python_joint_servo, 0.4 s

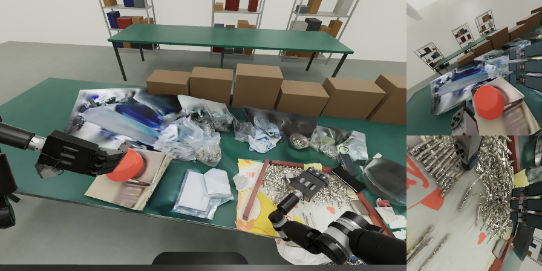R joints 123 -78 -114 2 90 -81 -39, 533 -533 29, 5 -16 -99, 4 99 -16, 114, tips -113 -42 143, -163 -175 128, -136 -195 128, -110 -215 123. L joints -92 -43 -143 114 -106 -125 -64, 478 410 385, 90 30 -33, 31 -95 -2, 114, tips -112 41 144, -161 174 129, -136 197 129, -109 215 122. Torso joints 104. Base. Camera 42 0 884, 72 -1 -70, 0 -100 1
right.servo_j([2.143, -1.358, -1.987, 0.034, 1.579, -1.412, -0.673])
right.gripper.move(0.114)
right.move_thumb(-0.113, -0.042, 0.143)
right.move_index(-0.163, -0.175, 0.128)
right.move_middle(-0.136, -0.195, 0.128)
right.move_ring(-0.110, -0.215, 0.123)
left.servo_j([-1.611, -0.755, -2.495, 1.993, -1.844, -2.175, -1.109])
left.gripper.move(0.114)
left.move_thumb(-0.112, 0.041, 0.144)
left.move_index(-0.161, 0.174, 0.129)
left.move_middle(-0.136, 0.197, 0.129)
left.move_ring(-0.109, 0.215, 0.122)
torso.move(0.104)
base.move(0.000, 0.000, 0.000)

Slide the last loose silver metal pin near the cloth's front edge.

right.servo_j([2.127, -1.356, -1.984, 0.012, 1.582, -1.418, -0.680])
right.move_index(-0.163, -0.175, 0.127)
right.move_ring(-0.109, -0.214, 0.123)
left.move_index(-0.160, 0.174, 0.130)
base.move(0.000, 0.000, -0.001)
